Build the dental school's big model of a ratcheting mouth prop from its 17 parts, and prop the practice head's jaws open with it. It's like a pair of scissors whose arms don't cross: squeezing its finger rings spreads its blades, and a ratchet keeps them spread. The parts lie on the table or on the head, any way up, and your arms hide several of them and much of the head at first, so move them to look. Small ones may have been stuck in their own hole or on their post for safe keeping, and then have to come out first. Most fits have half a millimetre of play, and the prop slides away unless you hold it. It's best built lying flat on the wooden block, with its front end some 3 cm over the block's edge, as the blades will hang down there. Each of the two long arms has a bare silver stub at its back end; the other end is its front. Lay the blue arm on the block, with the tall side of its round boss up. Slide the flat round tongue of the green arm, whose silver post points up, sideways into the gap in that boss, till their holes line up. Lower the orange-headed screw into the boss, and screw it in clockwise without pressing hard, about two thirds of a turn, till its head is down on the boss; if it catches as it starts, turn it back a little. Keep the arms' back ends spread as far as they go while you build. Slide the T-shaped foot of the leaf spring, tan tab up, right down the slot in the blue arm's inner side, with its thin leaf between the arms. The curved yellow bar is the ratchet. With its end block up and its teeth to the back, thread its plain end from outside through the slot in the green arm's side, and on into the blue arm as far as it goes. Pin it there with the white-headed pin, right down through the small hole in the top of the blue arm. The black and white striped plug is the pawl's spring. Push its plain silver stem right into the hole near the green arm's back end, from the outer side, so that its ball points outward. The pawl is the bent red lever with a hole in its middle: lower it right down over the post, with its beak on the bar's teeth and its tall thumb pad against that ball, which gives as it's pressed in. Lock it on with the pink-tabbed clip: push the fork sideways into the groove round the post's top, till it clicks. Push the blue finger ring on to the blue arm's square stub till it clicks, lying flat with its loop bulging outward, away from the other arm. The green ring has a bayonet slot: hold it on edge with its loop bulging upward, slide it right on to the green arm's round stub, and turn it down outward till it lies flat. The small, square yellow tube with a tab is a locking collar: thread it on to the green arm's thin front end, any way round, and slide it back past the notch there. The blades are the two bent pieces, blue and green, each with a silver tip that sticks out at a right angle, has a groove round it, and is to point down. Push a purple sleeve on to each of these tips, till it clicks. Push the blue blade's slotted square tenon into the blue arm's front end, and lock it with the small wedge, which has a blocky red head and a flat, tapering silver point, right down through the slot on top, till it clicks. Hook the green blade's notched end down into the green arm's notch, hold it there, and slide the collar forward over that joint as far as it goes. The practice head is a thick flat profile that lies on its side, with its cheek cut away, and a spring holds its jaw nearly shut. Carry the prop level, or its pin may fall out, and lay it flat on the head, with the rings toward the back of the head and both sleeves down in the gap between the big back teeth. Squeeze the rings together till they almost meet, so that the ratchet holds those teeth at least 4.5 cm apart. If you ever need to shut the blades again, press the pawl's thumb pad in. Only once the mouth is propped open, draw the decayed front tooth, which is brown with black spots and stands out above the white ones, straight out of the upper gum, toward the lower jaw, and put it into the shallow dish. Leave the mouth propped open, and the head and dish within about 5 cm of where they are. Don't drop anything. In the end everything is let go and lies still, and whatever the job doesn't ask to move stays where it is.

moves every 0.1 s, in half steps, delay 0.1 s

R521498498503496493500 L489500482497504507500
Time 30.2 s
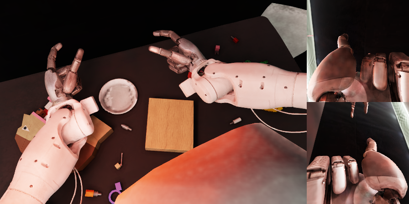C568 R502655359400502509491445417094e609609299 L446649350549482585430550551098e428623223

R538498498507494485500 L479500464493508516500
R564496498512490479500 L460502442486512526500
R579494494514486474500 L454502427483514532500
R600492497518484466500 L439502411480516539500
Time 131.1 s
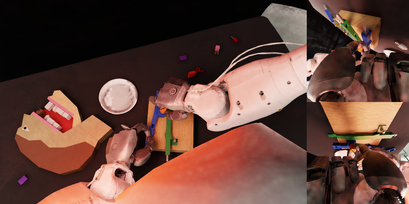C568 R510680318492599509555512418016e583573306 L500686299561570538447500585000e423610227

R500500500501532498490e309398457
R504498506506526496490e360438454
R504500502503512497490
hold
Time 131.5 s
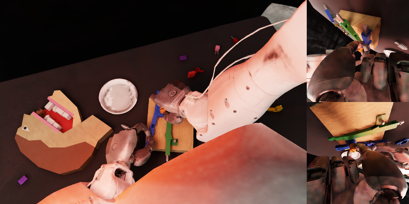C568 R509680317493599511540512409015e561562302 L500686299561570538447500585000e423610227

hold
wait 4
R502502501501500498517
R502502501501500498517
R502502501498500499512
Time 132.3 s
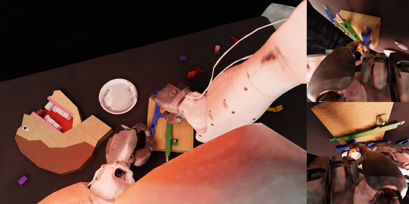C568 R510680318495599511539512409026e560562301 L500686299561570538447500585000e423610227

hold
hold
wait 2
R498498499500492500500
R498498499500482500500
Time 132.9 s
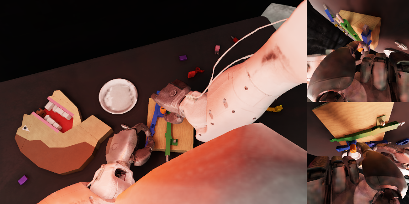C568 R509680317494599510542512410026e561562301 L500686299561570538447500585000e423610227

R500500500500470500500
R502500501500462500500
R504500502500452500500
R501500503500442500500
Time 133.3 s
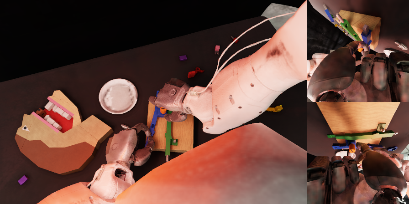C568 R510680317491599508566512426027e563561302 L500686299561570538447500585000e423610227

R503500503500432500500e537512515
R504500502500426500500e543520517
R505500504500434500500
R501500503500438500500
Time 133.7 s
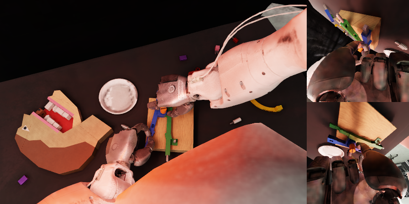C568 R510680318488599502596512475027e568565304 L500686299561570538447500585000e423610227

R502500501500448500500
R503500499500458500500e522526510
R502500501500468500500e527526512
R503502503500478500500
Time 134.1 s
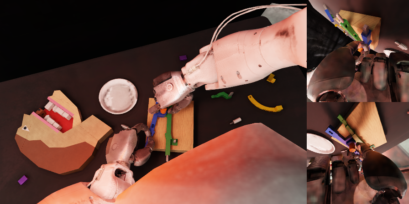C568 R511680318488599499599512502027e569568306 L500686299561570538447500585000e423610227

R500502500500488500472
R500500500500498500472
R502500501500500500487
R502500501500500500487
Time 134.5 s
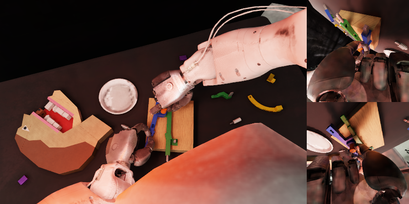C568 R511680319488599498599512505016e571569306 L500686299561570538447500585000e423610227

R502500501500500500487
R500500500501510498490
R500502500501520498490
R500502500500532500490e527494503
R502500501500542500490e531494503
R502500501500552500490
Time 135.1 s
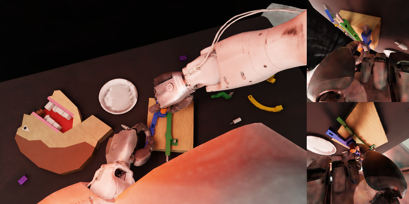C568 R510680318488599501598512484016e574568306 L500686299561570538447500585000e423610227

R500502500500560500490
R500502500500562500490
R502500501500562500490
R502502501500562500490
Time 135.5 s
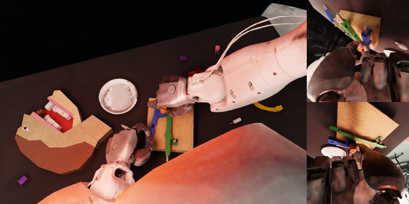C568 R510680318490599507577512437016e576567306 L500686299561570538447500585000e423610227

R500502500500562500490
R500502500500554500490
R501502498500546500490
R502502501501536498490e412468476
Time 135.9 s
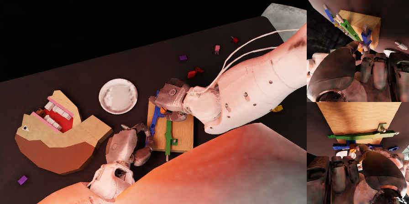C568 R509681318493599510547512413016e570566305 L500686299561570538447500585000e423610227

R500500500501524498490
R500500500501512498490
hold
hold
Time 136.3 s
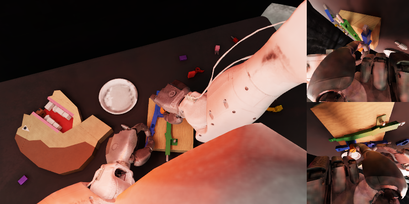C568 R509681317494599511540512409016e561563302 L500686299561570538447500585000e423610227

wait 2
R502500501500500500516
R502500501500500500516
R500500500500500500511
hold
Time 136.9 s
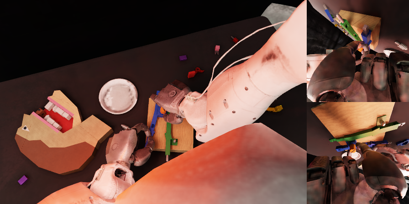C568 R509681318494599511540512409026e561563302 L500686299561570538447500585000e423610227

hold
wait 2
R500500500500490500500
R498500499500480500500
R500498500500470500500
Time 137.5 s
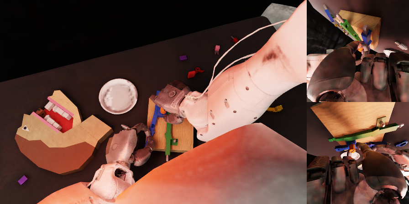C568 R509681317493599510550512414026e562562302 L500686299561570538447500585000e423610227

R500498500500462500500
R501498503500450500500
R501500503500442500500
R501500503500434500500e534510513
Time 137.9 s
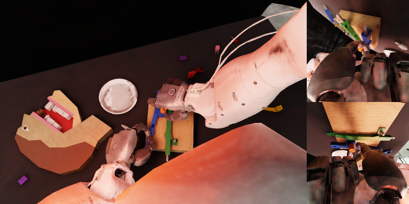C568 R509680318490599507575512435026e564562303 L500686299561570538447500585000e423610227

R502500501500426500500e539520516
R505500502500432500500
R502500501500438500500
R502502501500448500500
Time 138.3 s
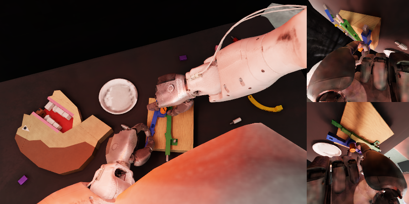C568 R510680318488599501598512482026e569566305 L500686299561570538447500585000e423610227

R502502501500458500500e519528511
R500500500500468500500e525526512
R501500503500478500500
R500500500500488500472
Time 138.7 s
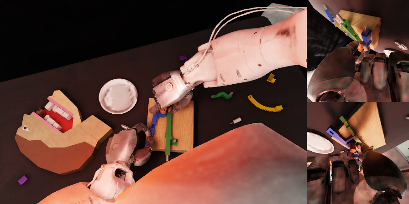C568 R510680319488599498599512507021e571570306 L500686299561570538447500585000e423610227

R501500498500496500472
R501500498500500500486
R500500500500500500486
R500500500500498500486
R501500498500508500490
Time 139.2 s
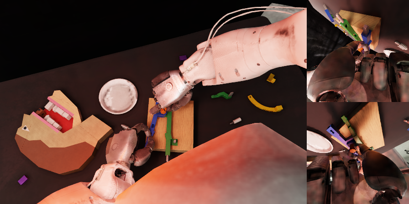C568 R510680319488599498599512508017e571570306 L500686299561570538447500585000e423610227

R501502498500518500490
R500502500500530500490e525496503
R500502500500538500490e527494503
R500502500500548500490
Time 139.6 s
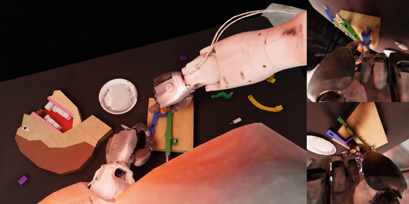C568 R510681318488599502598512482016e574568306 L500686299561570538447500585000e423610227

R498500499500556500490
R501500498500552500490
R501502498500544500490
R501502498498538499490
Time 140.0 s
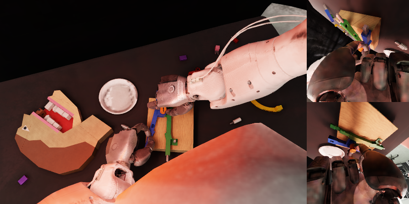C568 R510681318489599506586512451016e576567306 L500686299561570538447500585000e423610227

R501502498498536499490
R499502497500534500490
R499502497500534500490
R501502498500534500490
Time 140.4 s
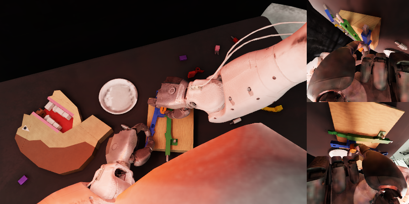C568 R510681318491599508570512430016e576567306 L500686299561570538447500585000e423610227

R501502498500534500490
R501502498500534500490
R500500500498534499490e450486488
R500500500498528499490e417468475
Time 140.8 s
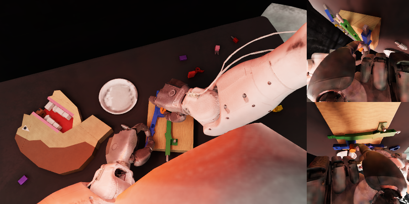C568 R509681317493599509549511414015e572567305 L500686299561570538447500585000e423610227

R500502500501520498490
R500502500503510499490
Re484494493
hold
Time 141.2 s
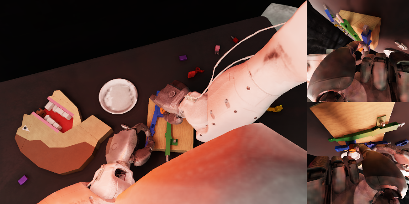C568 R509681317494599511542512410014e562563302 L500686299561570538447500585000e423610226

hold
hold
R500500500500500500518 L496486498
R500500500500500500518 L494470495
R495488498500500500513 L483462490502498501500
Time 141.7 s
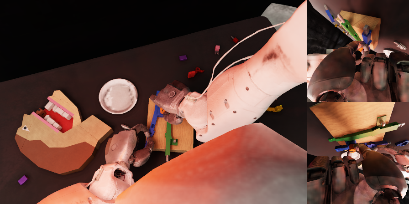C568 R509681317494599511542512410025e561562302 L499683298561570537447501585000e422609224

R488474492 L474464484e476492445
R484468491e484468482 L460480471502492501531e476504428
R485470489e482468481 L447500456502486501531
R490482493 L435514444504484502520
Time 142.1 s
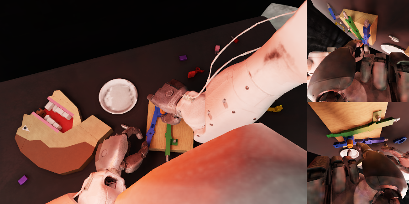C568 R507675315494599511541512410026e560559300 L491680292558571541442500581027e417607212

R496494498 L426524436504482502500
L431530440502482501500e493508418
L438530448502484501500e499510425
L452526456501488503500
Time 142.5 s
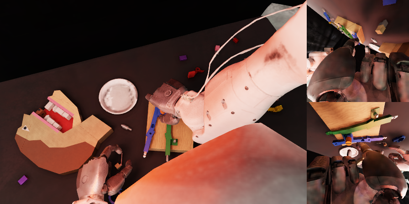C568 R506675315494599511542512410026e559557299 L475687278550571550431498573029e415607198

Re486494492 L465516471504492502500
Re486494492 L482506485
L496500498e502504486
L501496503e502504490
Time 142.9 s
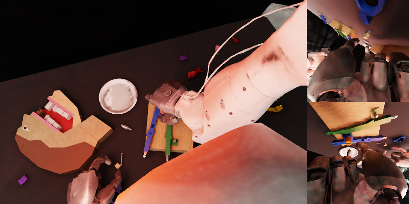C568 R506674315494599511542512410026e558556298 L472688275548571552429497570029e415607193

hold
L501496503
L501496503
hold
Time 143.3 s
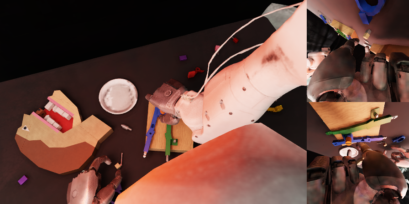C568 R506675315494599511542512410026e558556298 L472688275548571552429497571029e416608193

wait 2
L505510504
L508522506
L508524506
L507516503e509524491
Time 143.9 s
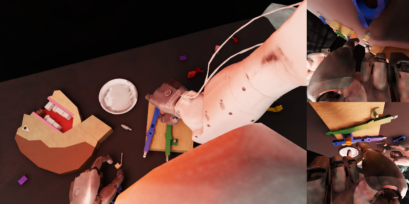C568 R506675315494599511542512410026e557556298 L473692276549570552429496571029e416611194

L505516504e511526485
L504522502
L507518503
L505514504
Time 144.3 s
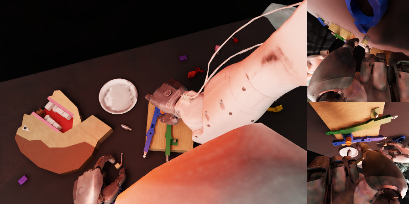C568 R506675315494599511542512410026e557556298 L474695277549570552429496571029e418615194

L501508503501498498470e507514490
L502502501501498498470e505510485
L500504496500500500493
L499504497499500502493
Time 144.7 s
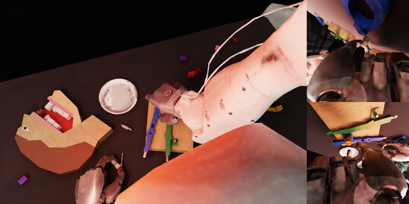C568 R506675315494599511542512410026e557556298 L475696278549569553429496570010e419616193

L498502499497500501493
L499490497
L501478498
L499484502
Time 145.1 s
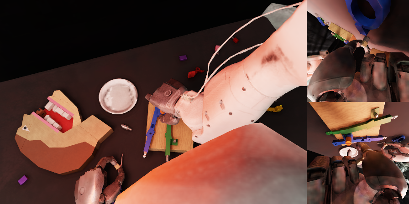C568 R506675315494599511542512410026e557556298 L475693277549570552429497570010e418615191

L497482501e501498478
L499474502e502496472
L498474499
L498484499
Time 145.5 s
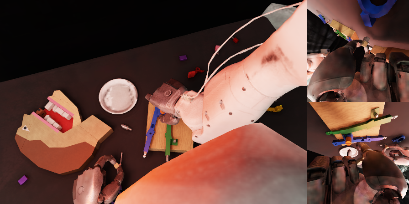C568 R506675315494599511542512410026e557556298 L475689277549570552429497570010e418614189

L499494502
hold
hold
R499500487494494504500 L485486504502506501493
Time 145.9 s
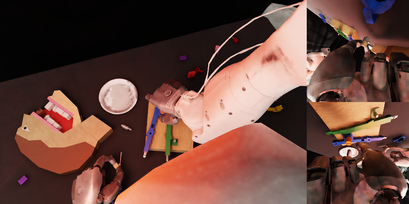C568 R506675315494599511542512410026e558556298 L474689277549570552429497570010e418612187

R497502472490488507500 L471474506503512503493
R497502459486480511500 L449460510504520506493
R496502446481474513500 L439450514504526506493
R497502435477470516500 L437442522504534506493
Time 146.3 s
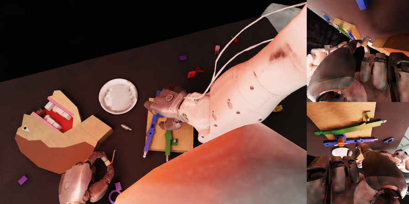C568 R505675306486599498554506416026e563558300 L465681279554570546440494580010e416605184

R494502427475466517500 L444438527504542506493
R495502425475464517500e558536526 L469446534504542506493
R495502425474464519500e558546526 L494458537502540505493
R497504435477470518500 L528470544501542503493
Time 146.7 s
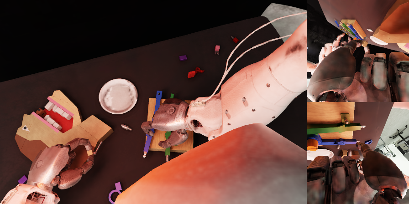C568 R504675290476594474574500433026e571563304 L459670285563572529468490594010e415601185

R496502441480472515500 L550480549502544501493
R497502454484478510500 L579492553500542500493
R498502466488484508500 L596502555498538499493
R499502484494492504500e521522507 L605508550499534497493
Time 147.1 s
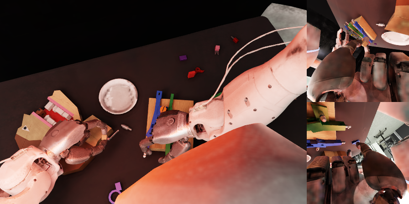C568 R504675279474587458585500447026e576570307 L476669298569572506501491600010e417609202

Re520514505 L606514546497530497493
L601518539497524497493
L593518533499520497493
L574518525499516497493
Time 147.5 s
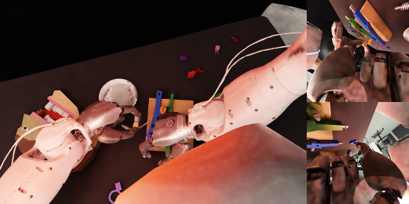C568 R504675279474587458585500447026e577571307 L496673306571570493517493598010e423616218

L559516520499512497493
L533524510500506500493
Re514508502 L514534504
Re514508502 L504522502
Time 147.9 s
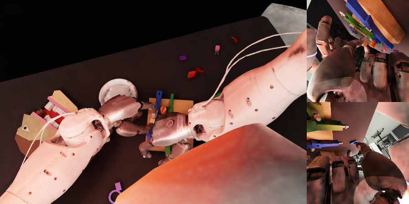C568 R504675279474587458585500447027e578572307 L502678308571570490521493598010e427620225

L503504499
hold
hold
hold
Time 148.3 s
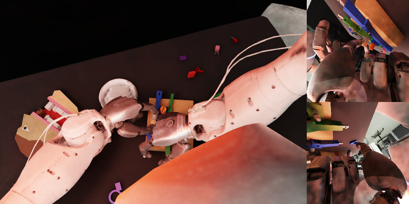C568 R503675280474587458585500447027e579572308 L502678307571570489521493597010e427620225

hold
hold
hold
L500504500501498498493
L502506501501494498493
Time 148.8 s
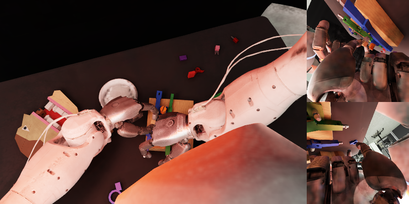C568 R504675280474587458585500447027e579572308 L502679308571570491520492598010e427621225

L503508499501494498493
L502506496503494499493
L501506498
L500504500
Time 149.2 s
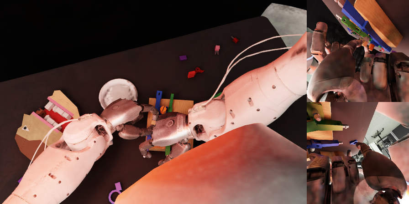C568 R504675280474587458585500447027e579572308 L502680307572570494517491598010e427621224

hold
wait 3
L501500498500498500493
hold
hold
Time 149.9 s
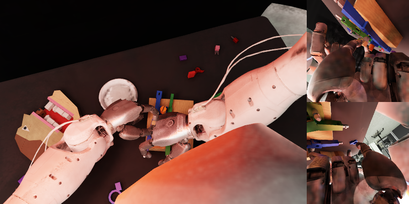C568 R504675280474587458585500447027e579572308 L503680307572569495516491598010e427622223

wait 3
L500504500
L500508500
L500506500
L500506500
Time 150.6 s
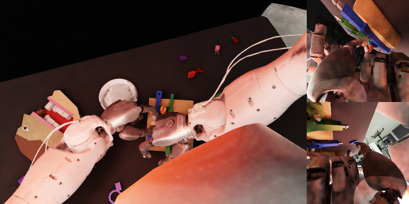C568 R504675280474587458585500447027e579572308 L502681307572570495516491598010e428622223

L502508501
L503508499
hold
hold
